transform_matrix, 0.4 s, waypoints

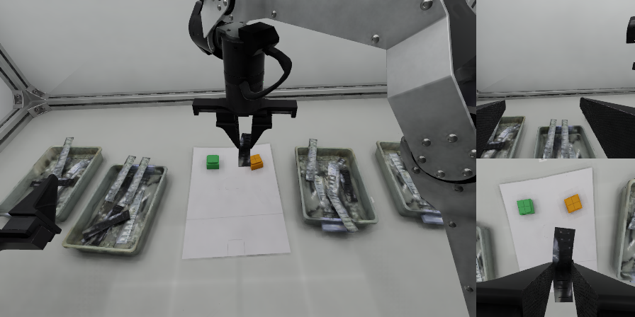R 352 -34 158, 0 0 -100, -10 -99 0, 21. L 240 284 206, 100 -5 0, -5 -100 1, 88. Camera 35 -21 456, 69 0 -73, -3 -100 -3
right matrix: 0.995 -0.104 -0.004 0.352 -0.104 -0.995 -0.003 -0.034 -0.003 0.003 -1.000 0.158; gripper: 0.021
left matrix: -0.003 -0.055 0.998 0.240 0.008 -0.998 -0.055 0.284 1.000 0.008 0.004 0.206; gripper: 0.088

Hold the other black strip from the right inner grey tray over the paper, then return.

right matrix: 0.994 -0.106 0.000 0.351 -0.106 -0.994 -0.002 -0.033 0.000 0.002 -1.000 0.161; gripper: 0.010
left matrix: -0.006 -0.055 0.998 0.240 0.008 -0.998 -0.055 0.284 1.000 0.008 0.006 0.206
